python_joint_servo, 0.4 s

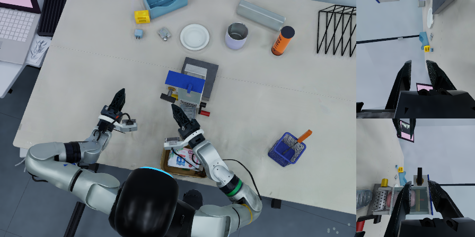R joints -31 -39 41 -35 -47 15 18, 294 33 190, 65 76 -1, 1 0 100, 33. L joints -35 93 -69 -44 3 45 38, 311 205 150, 99 -13 -7, -6 10 -99, 29. Camera -1 -63 1130, 27 8 -96, 26 -96 0
right.servo_j([-0.542, -0.680, 0.714, -0.614, -0.813, 0.267, 0.315])
right.gripper.move(0.033)
left.servo_j([-0.609, 1.629, -1.208, -0.767, 0.059, 0.789, 0.660])
left.gripper.move(0.029)

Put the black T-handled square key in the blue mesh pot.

right.servo_j([-0.617, -0.617, 0.737, -0.537, -0.819, 0.278, 0.335])
right.gripper.move(0.034)
left.gripper.move(0.030)
